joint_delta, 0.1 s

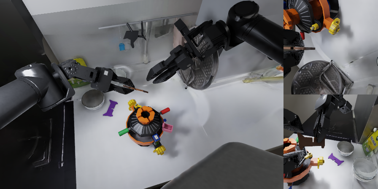R joints -105 -38 99 -58 -162 76 -14, 508 -59 292, 0 77 -64, 18 -63 -76, 44. L joints -114 35 -131 -74 -129 35 44, 527 19 244, -1 -76 -65, 70 -46 54, 6. Camera 143 81 766, 54 -15 -83, -26 -97 0

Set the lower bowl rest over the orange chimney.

R491474506462481490483541 L483500494480514465507494
